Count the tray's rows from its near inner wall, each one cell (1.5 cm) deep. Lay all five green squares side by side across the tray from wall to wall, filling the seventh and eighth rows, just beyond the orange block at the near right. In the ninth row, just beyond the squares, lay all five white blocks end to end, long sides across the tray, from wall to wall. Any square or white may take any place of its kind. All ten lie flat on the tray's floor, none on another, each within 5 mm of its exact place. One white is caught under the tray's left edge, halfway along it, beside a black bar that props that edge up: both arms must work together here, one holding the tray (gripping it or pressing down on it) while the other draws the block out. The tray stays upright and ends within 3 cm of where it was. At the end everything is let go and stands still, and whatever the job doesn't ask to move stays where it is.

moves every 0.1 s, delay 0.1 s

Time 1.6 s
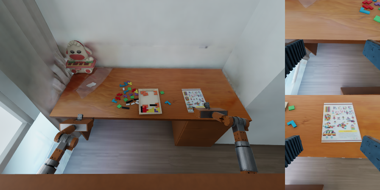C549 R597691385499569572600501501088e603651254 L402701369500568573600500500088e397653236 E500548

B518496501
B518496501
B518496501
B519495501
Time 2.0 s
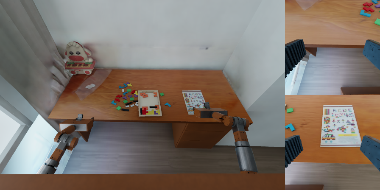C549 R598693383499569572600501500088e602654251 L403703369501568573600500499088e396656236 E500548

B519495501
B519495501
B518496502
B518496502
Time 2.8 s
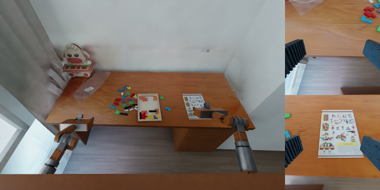C549 R599689385500569572600501500088e603649254 L404699372501568573600500499088e397651239 E500548

B518496501
B519496502
B519496502
B519496501
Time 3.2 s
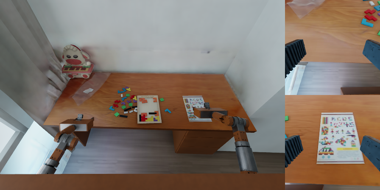C549 R598690384500569572600501500088e602651252 L403701371501568573600500499088e396653238 E500548

B518496501
B518496501
B518496501
B518496501
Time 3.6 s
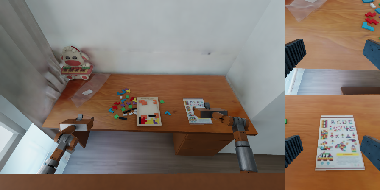C549 R596693386499569572600501500088e601654255 L401704372500568573600500499088e395656239 E500548

B518496501
B518496501
B518496502
B519495502
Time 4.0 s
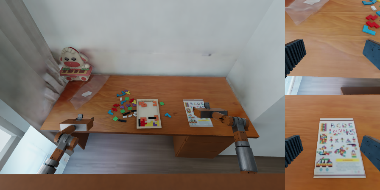C549 R601689389499569572600501501088e606649258 L406699374500568573600500500088e401651241 E500548

B519495501
B519495501
B519496501
B518496501
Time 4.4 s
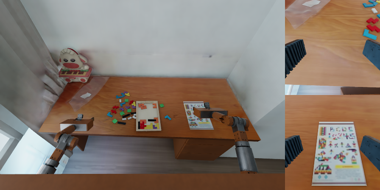C548 R593686391499569572600501501088e598647260 L398697376500568573600500500088e392649243 E500548

B518496501
B518496502
B518496502
B518496502
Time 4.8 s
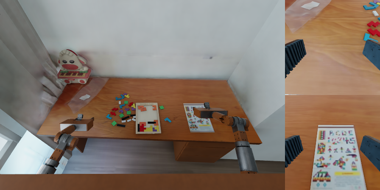C550 R599692378500569572600501499088e601652246 L404702367502568573600500498088e395654234 E500548

B518496501
B518496501
B518496501
B518496501
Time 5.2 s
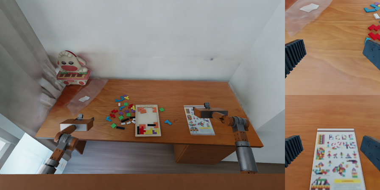C549 R593689386500569572600501500088e596650254 L397700373501568573600500499088e390652240 E500548

B519496501
B519496501
B519496501
B518496501
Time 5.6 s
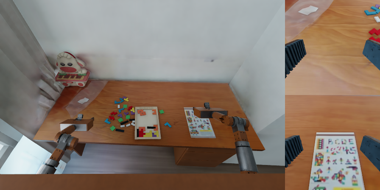C549 R599688385500569572600501500088e603649254 L404699372501568573600500499088e396651239 E500548

B518496502
B518496502
B518496501
B518495501
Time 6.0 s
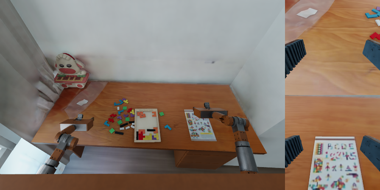C549 R602690387500569572600501500088e605651255 L407701374501568573600500499088e399653241 E500548

B518495501
B518495501
B519496501
B519496502
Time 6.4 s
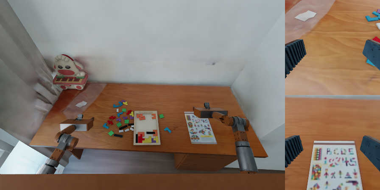C549 R598691385500569572600501500088e602652253 L403702372501568573600500499088e396654239 E500548

B519496502
B518496501
B518496501
B518496501
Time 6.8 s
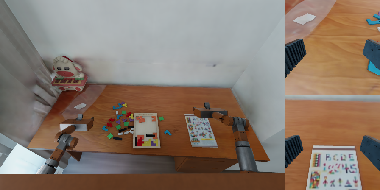C549 R597694388499569572600501500088e602654256 L402704374501568573600500499088e396656241 E500548

B518496501
B518496501
B518496501
B518496502
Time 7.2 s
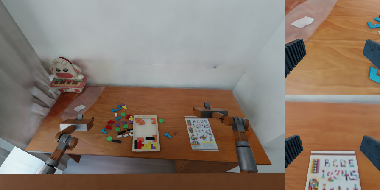C549 R600689386500569572600501499088e603650254 L404700374501568573600500498088e397652240 E500548

B519496502
B519496502
B519496501
B518496501
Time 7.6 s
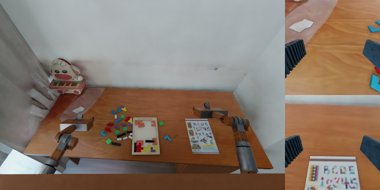C549 R601691383500569572600501500088e605651252 L406701370501568573600500499088e399653237 E500548

B518496501
B518496501
B518495501
B518495501
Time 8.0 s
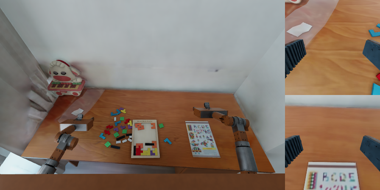C549 R597692388500569572600501500088e601652257 L402702375501568573600500499088e395654242 E500548

B518495501
B518496501
B519496502
B519496502
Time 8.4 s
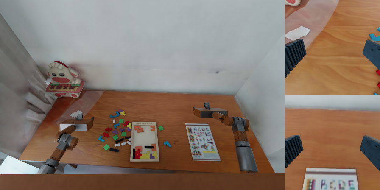C548 R598687390498569572600501502088e604648258 L403697372499568573600500501088e399650239 E500548

B519496502
B518496501
B518496501
B518496501
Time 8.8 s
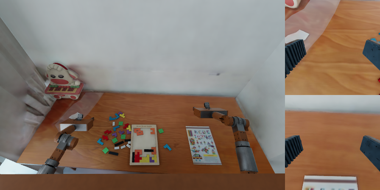C549 R601688384501569572600501498088e603649252 L405699373502568573600500497088e397651240 E500548

B518496501
B518496501
B518496501
B518496501
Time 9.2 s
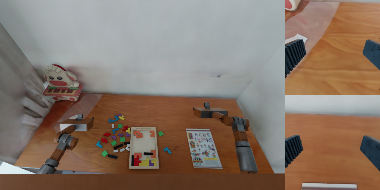C549 R597690384499569572600501501088e603650253 L402700368500568573600500500088e397652235 E500548

B518496501
B519496502
B519496502
B519496501
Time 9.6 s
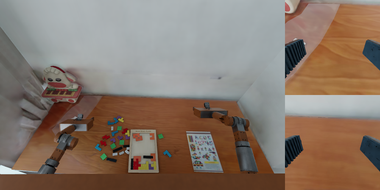C549 R600690387499569572600501501088e606650256 L405700372500568573600500500088e400652239 E500548

B518495501
B518495501
B518495501
B518496501
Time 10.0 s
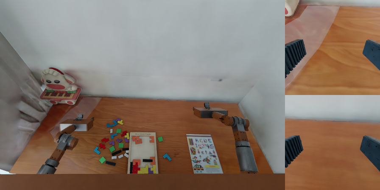C549 R598691387499569572600501501088e602651255 L403701372500568573600500500088e397653239 E500548

B514497501
B509498501
hold
hold
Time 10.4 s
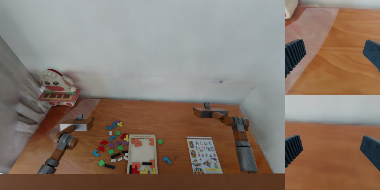C549 R599690385500569572600501500088e603651254 L404700372501568573600500499088e397652238 E500548

hold
hold
R494502496499496498478 L506502499498500500478
R487504493497491496478 L511503498495500500478
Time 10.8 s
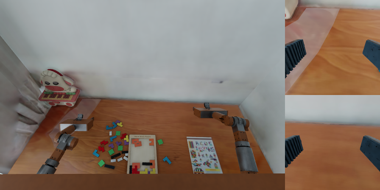C549 R598690385499569572600500501084e604650254 L404701371500569573600500499084e398652239 E500548

R473509485494480492486 L524505495490500500487
R461512478492472488500 L535507493485501500500
R451515471490464484500 L550509491480501500500
R443516467488459482500 L557510489477501500500
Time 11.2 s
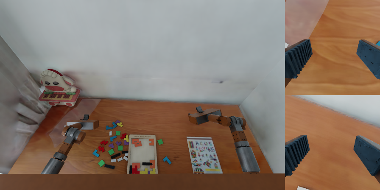C549 R584695376487578561593488535068e608649255 L415705367500581558600501499068e405652247 E500548

R442516467488458482500 L562509490476501500500
R440516467488457482500 L561510490475500500500
R441517467488457482500 L556508492478501500500
R439516468488457482500 L549507493481501500500
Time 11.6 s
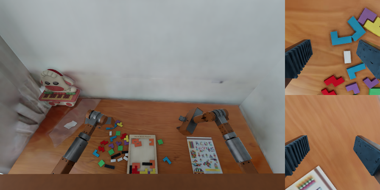C549 R560703361480592533548479586067e609646267 L439710361499597524600501499068e421647267 E500548

R443514470488460484500 L538505494485500500500
R446512473489463485500 L531503496488500500500
R457510479492470488500 L520502497492500500500
R464507483494476491500 L512501499495500500500
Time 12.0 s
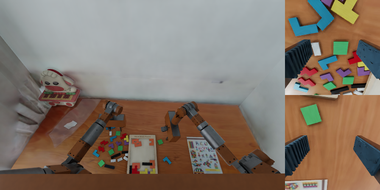C549 R536710347491599507488492599067e595642282 L454713358499600503600501498068e432640280 E500548

R477505488496485494500 L505501500
R485503493497491496500
R493501497499496498500
R498500500
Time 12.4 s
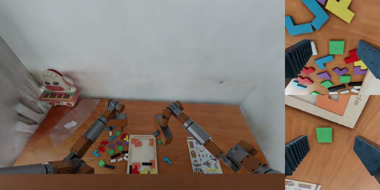C549 R528712342499600500468499595067e585639288 L456714358499600500600501498068e434638283 E500548

hold
hold
hold
L502505498500500500471
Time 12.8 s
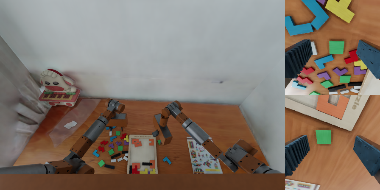C549 R527712342499600501467499595067e585639288 L456714358499600500600501498068e434638283 E500548

L504510497500500500471
L503510497500501500481
L502509498500501500493
L501505499
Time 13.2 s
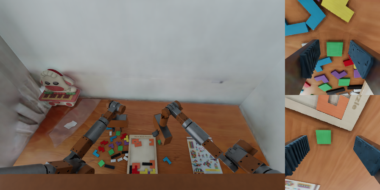C549 R527712342499600501467499595067e585639288 L457716358499600500600501498042e434638283 E500548

hold
hold
hold
L500505498
L500510497
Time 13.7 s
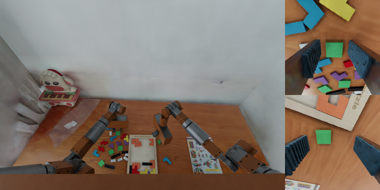C549 R527712342499600501467499595067e585639288 L457717357499600500600501498041e434638283 E500548

L500510498
L500508499
L500504500
hold
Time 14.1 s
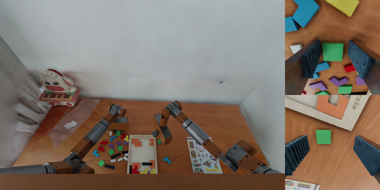C549 R527712342499600501467499595067e585639288 L458721356499600500600501497040e434638283 E500548

hold
hold
L500500499500500500480
L500500500500500500480
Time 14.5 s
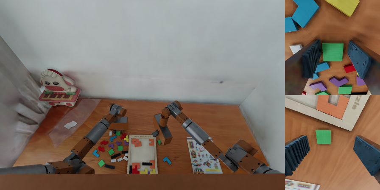C549 R527712342499600501467499595067e585639288 L458721356499600499600501497036e434638283 E500548

L500500500500500500489
L500500500500499500493
L500500500500500500493
L500500500500500500493
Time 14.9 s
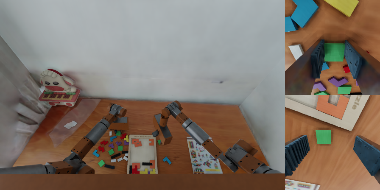C549 R527712342499600501467499595067e585639288 L458721356500600500600500498028e434638283 E500548

R500505495500500500472 L500494500
R501510491500500500472 L500488500
R502512489499500500481 L506484493500508500490
R502510491499500500493 L511483485500515500490
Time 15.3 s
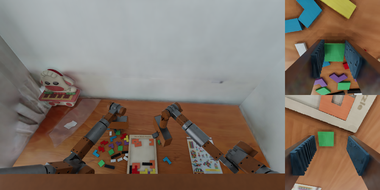C549 R527714341499600501467499595045e585640286 L458718356499600500600501496028e434638282 E500548

R501506495 L521491473500528500490
R500502498 L528498463500540500490
L529501458499543501490
L529501458499543501490
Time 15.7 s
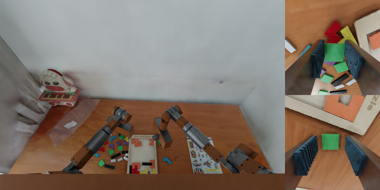C549 R528716339499600500467499595041e585641285 L466714346499600500591501458028e434642275 E500548

L530501458499543500490
L529501458499543501490
L526501462500540501490
L525501465500536500490
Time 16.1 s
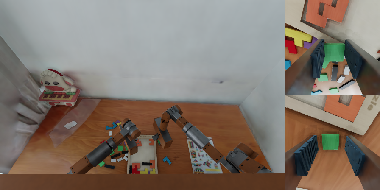C549 R528716339499600500467499595041e585641285 L480714327497600500539501408028e431646269 E500548

L519503473499529501490
L514504480499522501490
L507505490500511500490
L502507496e508502487
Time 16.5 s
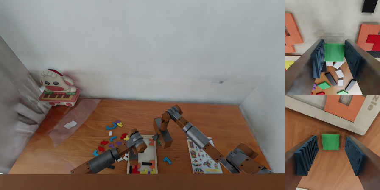C549 R528716339499600500467499595041e585641285 L488715317497600500501500400028e430647267 E500548

L500505499e509502489
L503502497
hold
hold
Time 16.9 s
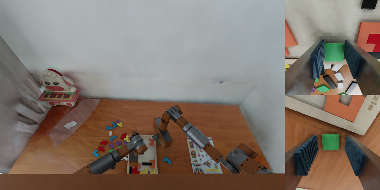C549 R528716339499600500467499595041e585641285 L487717316496600500500500400028e431647264 E500548

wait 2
R500503500 L500502498
R501507499 L500505495
R501508498 L498505496
R500507499 L497503497
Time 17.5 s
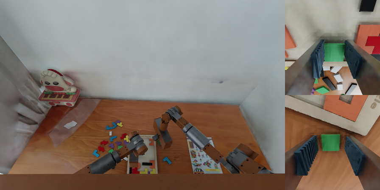C549 R528718339499600500468499595041e585641284 L488718315497600500500500400028e432647263 E500548

R500506500 L498501499e506501491
R500506500 Le508501490
R500504500 L502500498
hold
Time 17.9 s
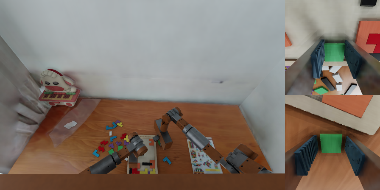C549 R529721339499600500468499595041e585641284 L487719315496600500500500400028e433648261 E500548

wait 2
R499500499
R498500499
R497500499
R497500499
